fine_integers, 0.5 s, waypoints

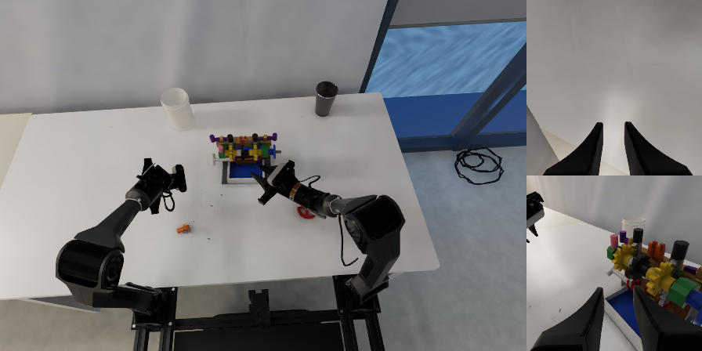R 347 -30 162, 63 75 -19, 77 -64 3, 29. L 322 315 143, 33 43 -84, -90 -10 -41, 21. Camera -124 -39 979, 49 0 -87, -5 -100 -3
34737,-3017,16219,-18728,-9159,-15783,2892,32193,31477,14329,-19863,16204,235,2126

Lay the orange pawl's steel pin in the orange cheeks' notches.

34719,-3020,16224,-18727,-9165,-15782,2952,26609,33947,11325,-26433,9947,737,2674
